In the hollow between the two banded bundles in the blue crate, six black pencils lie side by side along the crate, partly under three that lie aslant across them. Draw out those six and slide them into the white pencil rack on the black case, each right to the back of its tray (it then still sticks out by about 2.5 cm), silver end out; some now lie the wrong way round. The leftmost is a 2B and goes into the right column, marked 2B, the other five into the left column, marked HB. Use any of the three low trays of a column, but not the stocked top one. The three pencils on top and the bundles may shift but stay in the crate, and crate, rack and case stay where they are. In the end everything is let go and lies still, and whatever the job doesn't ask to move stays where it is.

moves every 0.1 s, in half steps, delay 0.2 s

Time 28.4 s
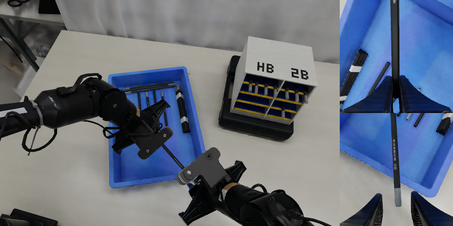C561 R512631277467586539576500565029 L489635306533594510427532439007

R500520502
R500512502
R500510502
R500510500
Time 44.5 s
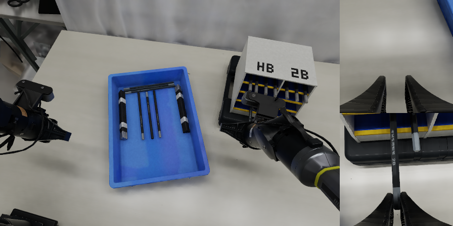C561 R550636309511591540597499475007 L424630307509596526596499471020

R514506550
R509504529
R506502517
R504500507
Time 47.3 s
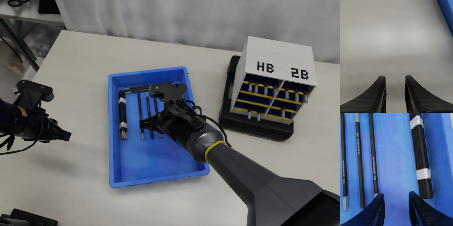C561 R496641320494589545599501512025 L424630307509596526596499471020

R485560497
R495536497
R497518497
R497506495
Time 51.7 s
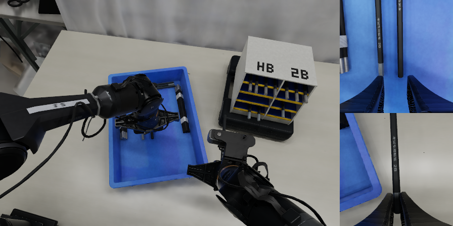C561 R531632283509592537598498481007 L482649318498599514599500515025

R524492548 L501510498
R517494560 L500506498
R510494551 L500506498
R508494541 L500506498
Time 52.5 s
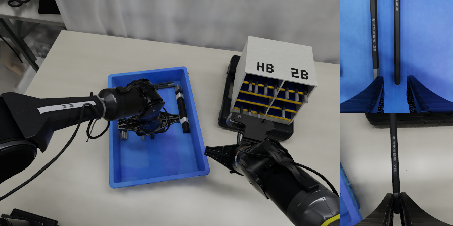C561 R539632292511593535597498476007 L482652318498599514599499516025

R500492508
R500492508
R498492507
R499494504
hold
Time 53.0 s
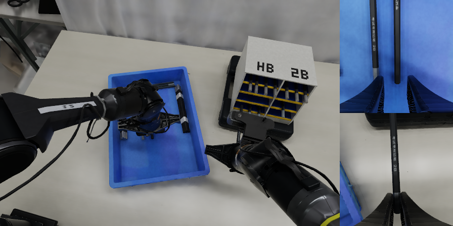C561 R539632293510593536597499476007 L482652318498599514599499515025

hold
hold
R504500516 L502510500500500500495
R508502533 L502520501500500500495
R516510566 L502534501
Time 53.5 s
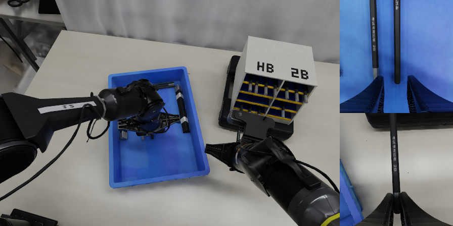C561 R539631293510593536597499476007 L482652318498599514599499515024

R524514589 L502542501
R527518603 L502540501
R527518604 L502536501
R525518595 L502526501
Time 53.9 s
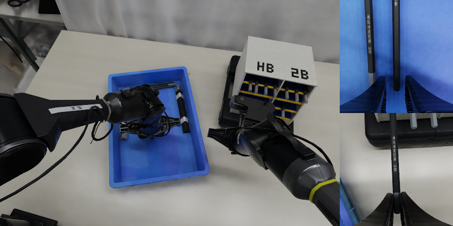C561 R542632305510593536597500475007 L483658318498599514599500515020

R525518585 L502520501
R519518563 L502518501502498500479
R517516545 L502518501502498500479
R510514526 L510506500501500496492
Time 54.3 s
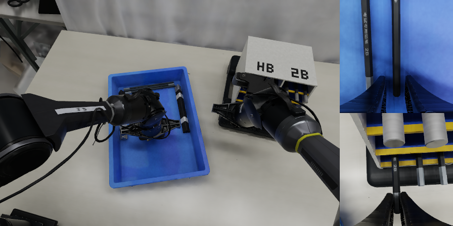C561 R546635322509592538597501476007 L482660318497599514599501515014

R507510513 L514496497501500494493
R503508503 L516478482501500494493
R503504503 L518458465501500494493
R503502503500500500514 L516424457
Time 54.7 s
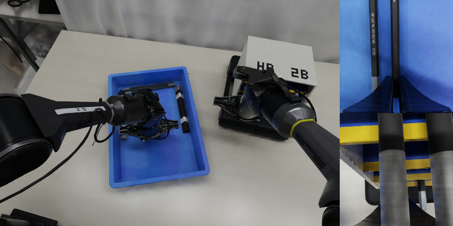C561 R548637327509593536597500476007 L481660318495599514599502516007

R502504501500500500510 L512398458
R500502490502500500506 L505394462498508499493
R494500475 L502396467496518499493
R487498446 L504422474496548499493
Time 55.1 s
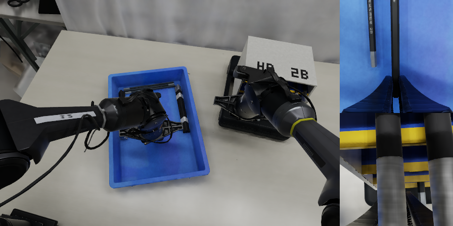C561 R548637327509593536597500476017 L484649312498599516599500514007

R482490424 L503448479496574499493
R470482400500500498513 L502468483498594499493
R461480384500500498513 L498478484498602499493
R458478370500496500507 L499482488501604496493
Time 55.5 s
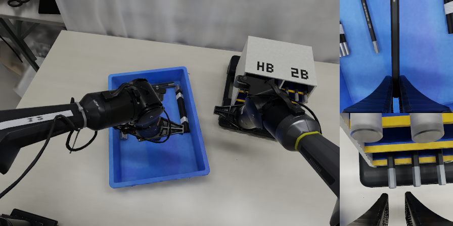C561 R547637318509593535597500475019 L484639308501599514599501486007

R457478364502494500500 L501482494504604493493
R443482382500470502500 L501480496508606492493
R428486400501448504500 L503480495510606491493
R413486422505420505500 L508482498514604490493
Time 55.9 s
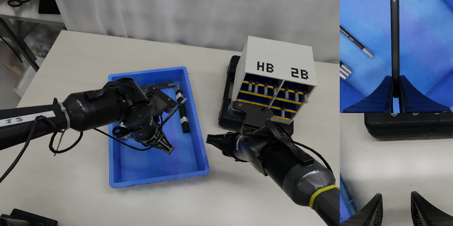C561 R540634297508593535598500478029 L484637305508599510574501432007

R401486433508404506500 L510484500516604490493
R401482440516398506500 L513486503520604489493
R404478443524398505500 L515488504524602488493
R425480452524416505500 L516488506528602489493
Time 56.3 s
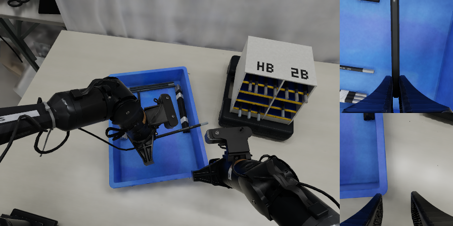C561 R526631285489592537598503520029 L485636304517598508521504402007

R445482462521436503500 L516488508531600490493
R470488477513464501500 L517486510533598490493
R484494485506484501500 L515484511535596490493
R494498491502494501500 L511484510531578490493
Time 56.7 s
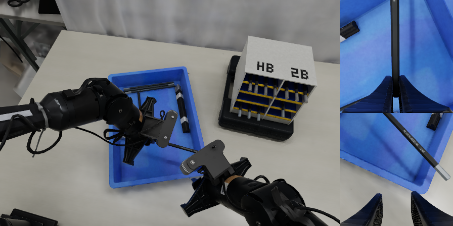C561 R514628278470588538579501561029 L487636304526596508464518409007

R496498493 L508484508525560492493
R496500493 L506486507515532494493
R498500492 L506488507507512494493
R499500494 L503488505
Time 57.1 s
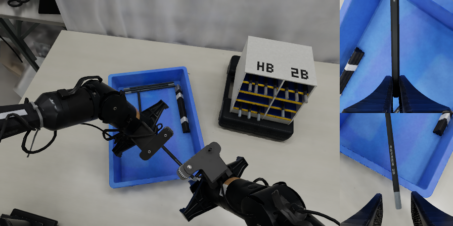C561 R513628278468587538576500565029 L488636305533594509429531437007

R497500495 L503488503
L501488504
L501488504
L501490504
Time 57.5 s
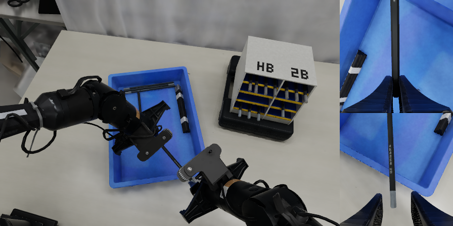C561 R513628277468587538576500565029 L489636305534594510427532440007

L500494502
hold
hold
hold
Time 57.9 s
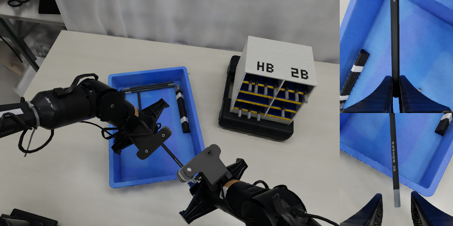C561 R513628277468587538576500565029 L489634306535593510428534439007

hold
R500510500
R500520500
R500534502500498498500
R500546502
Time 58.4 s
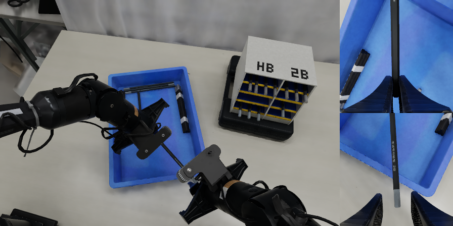C561 R513628277467586538576500565029 L489634306535593510428534439007

R500542500
R502532500
R502518500
R500512500
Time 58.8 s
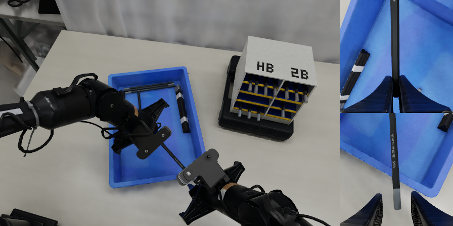C561 R513633277467586538576499566029 L489634306535593510428534439007

R502510500
R502510500
R502510500498498499470
R502510500498498499470
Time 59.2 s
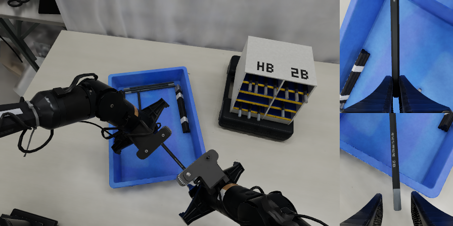C561 R513634277467586539575499566029 L489634306535593510428534439007

R502508500498500499485
R502506500498500499494
R502506500498500499494
R502504500498500499494
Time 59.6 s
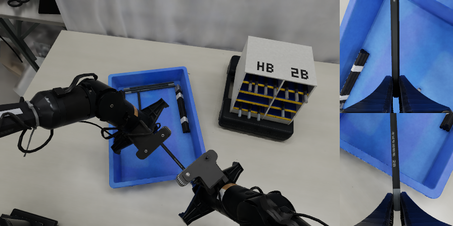C561 R512634277467586538575500566007 L488634306535593510428534439007

R501504498 L502500500500500500523
R501504498 L504500499500500500523
L502500500500500500516
hold
R500496502
R500496502
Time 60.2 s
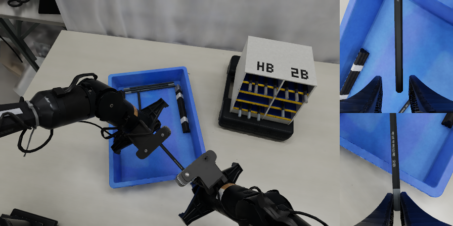C561 R513635277467587537575500566007 L488634306535593510428534439029

R500496502
R500496502 L491488506
R500496502 L481478513
R511492502500510500494 L448466523494480501491
R521490503500518500494 L419462532490458500491
R546480503498540500494 L392474530481424498495
R565474505496556501494 L374490524475400500500
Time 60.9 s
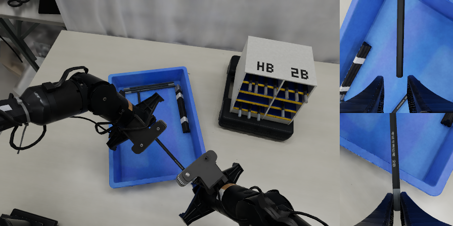C561 R513635277468587537576500565007 L484630308535593511433534434023

R589470503492576500494 L365506512471386499500
R604466504491588498494 L364510506470382497500
R614462505491596498494 L366512498472380494500
R618454510493600498494 L368512491473378492500
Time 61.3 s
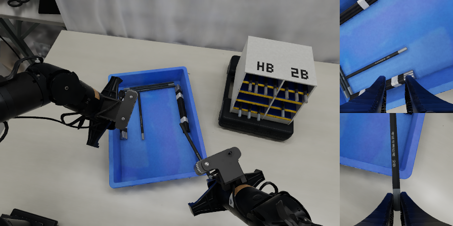C561 R525631277482589542593501537007 L466627314530594519480525405020

R599462519496582499494 L372514482477378491500
R578470526498562499494 L375516475479378489500
R549484540500534498494 L381518467481378488500
R531496550500516498494 L386520462483378488500
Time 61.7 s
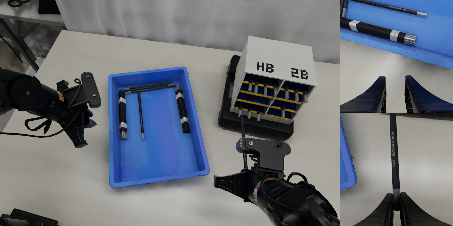C561 R543625279505591541599500486007 L445627314520595524548511413020

R520504555 L409518464486402491500
R516504558 L429516470488426495500
R510502549 L458512479493460498500
R506502540 L476510487496482501500
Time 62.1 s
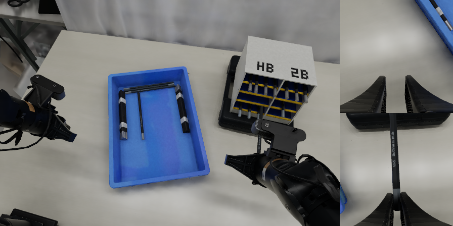C561 R549624286512591540597499474007 L428629309512596526591500459020

R500502525 L487508491497494503500
R496502515 L490508492
R494500510 L490506492
R494500508 L492506492
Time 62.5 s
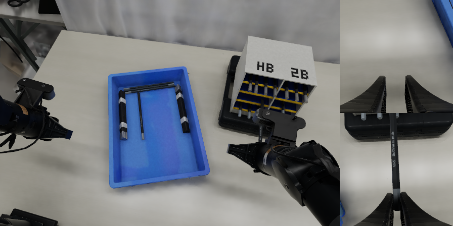C561 R550625291512591540597498475007 L425629308510596526596498472020

R496500507 L492506494
R496500507 L495504495
R495500505 L497502497
R497500503
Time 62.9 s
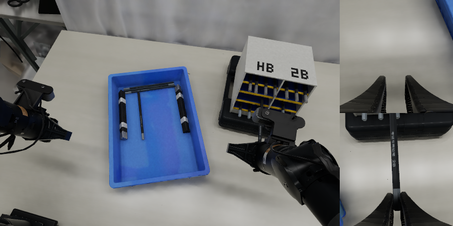C561 R550625292512591540597499475007 L424630307509596526596499472020

hold
hold
hold
R504502516
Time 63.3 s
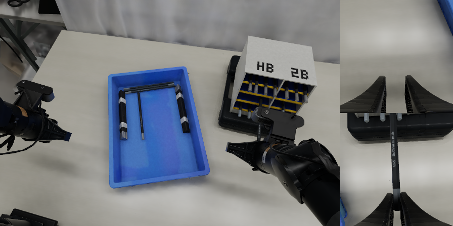C561 R550625292511591540597499475007 L424630307508596525596499472020

R508504533
R518508566
R524510589
R528512600
R529514602502498500494
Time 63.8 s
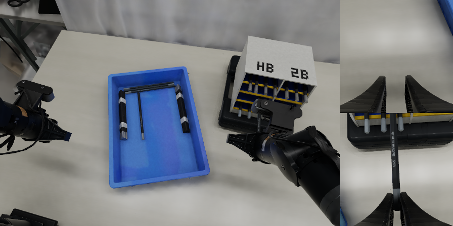C561 R551626299511591540597499475007 L424630307508596525596499472020

R527514592
R525514585
R520510565
R516508548
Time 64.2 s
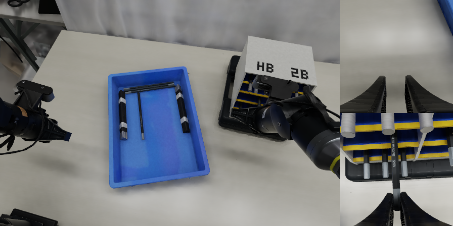C561 R556629316511591540597499476007 L424630307508596525596499472020

R510506526
R508504515
R505502503
R506500501
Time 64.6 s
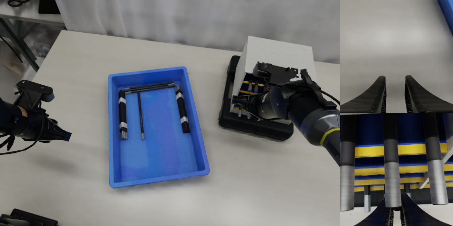C561 R558630325510591541597500476007 L424630307508596525596499472020

R506500501500502500514
R506500501502502500510
R504498501502502500506
R504498499
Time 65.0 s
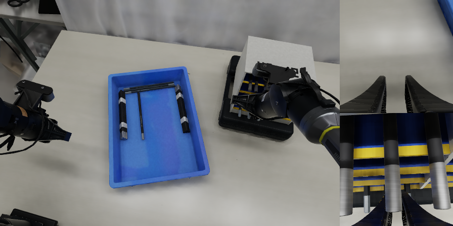C561 R558631325510591540597500476013 L424630307508596525596499472020

hold
hold
R499498486
R493498473
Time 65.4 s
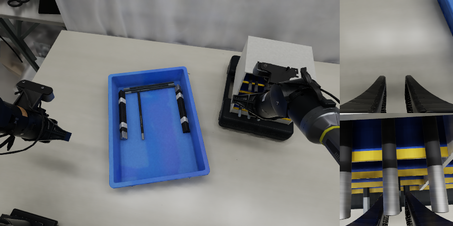C561 R558631325510591541597500476016 L424630307508596525596499472020

R482494451
R473488439502498500500
R435488462502490500509
R405492492502484500509
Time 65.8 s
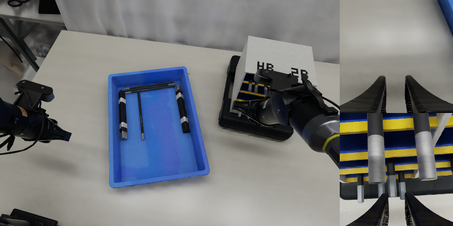C561 R558632320511591540597500474016 L424630307508596525596499472020

R373498521504478499505
R354502533504476499500
R345512531502476500500
R343518524500476498500
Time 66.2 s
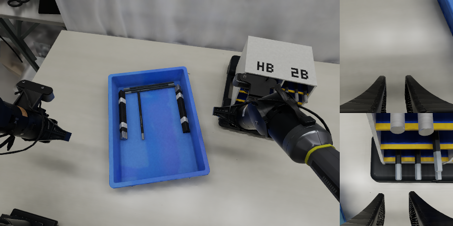C561 R542631319507590542599500483025 L424630307508596525596499472020

R342520510500476498500
R342522501500476498500
R343522489500478498500
R343524481501478498500
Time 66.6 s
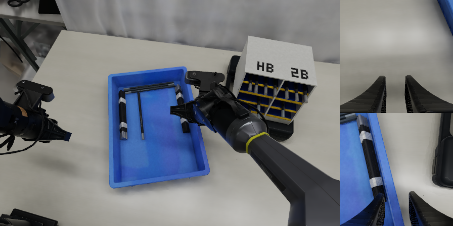C561 R519633324501590544600501496025 L424630307508596525596499472020

R348528469501480498500
R355530461501480498500
R391550467500486498500
R424568473500490498500
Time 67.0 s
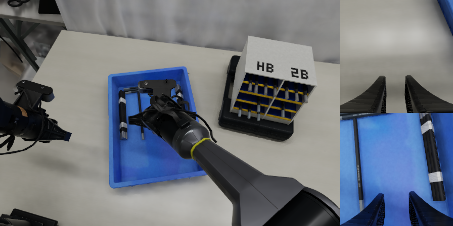C561 R493637322495589545600501509025 L424630307508596525596499472020

R461570485
R483562496
R493536498
R495516497
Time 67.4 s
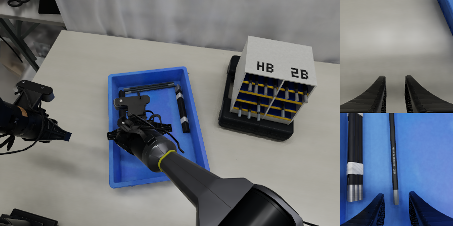C561 R477649317493589544599500516025 L424630307508596525596499472020

R497504497
R497502497
R497502497
R497502495
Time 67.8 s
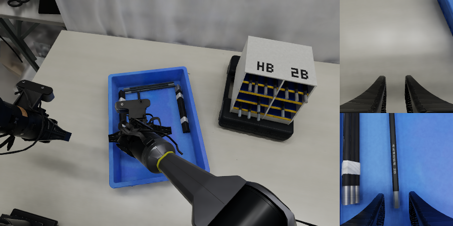C561 R477652317493589545599500515025 L424630307508596525596499472020

R499502496
R499502496
R497502497
hold
hold
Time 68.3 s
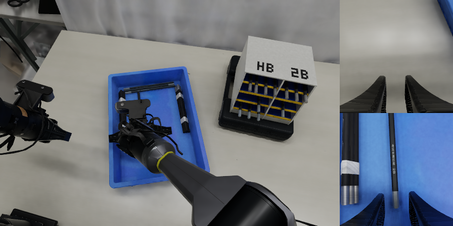C561 R477652317493589545599500516025 L424630307508596525596499472020

hold
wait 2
R500510500500500500495
R502518501500498500495
R502532501
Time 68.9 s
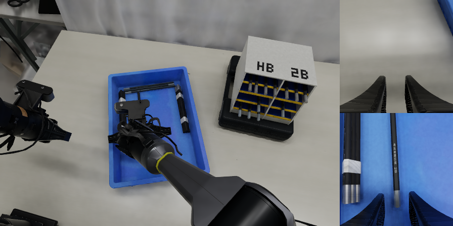C561 R477652317493589545599500516024 L424630307508596525596499472020

R502542501
R503540503
R503536503
R503524503
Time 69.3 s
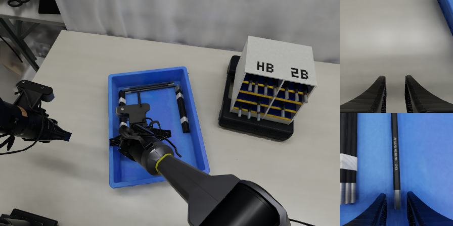C561 R477657317493589545599500517021 L424630307508596525596499472020

R500524502
R504524499498500500479
R504522499498500499479
R512522497497500497493
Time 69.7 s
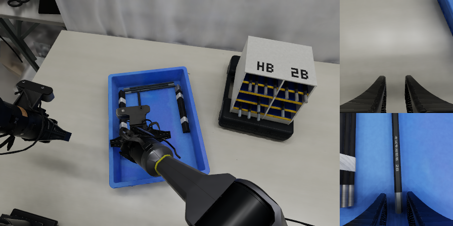C561 R476658317491588546598501517014 L424630307508596525596499472020

R514522497497502495494
R514522497497502495494
R513512495495502497494
R514500490
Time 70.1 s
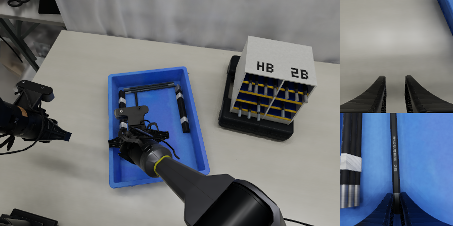C561 R475658317490588547598501518007 L424630307508596525596499472020

R516480473495502495494
R521462458495502495494
R521428450
R513396452
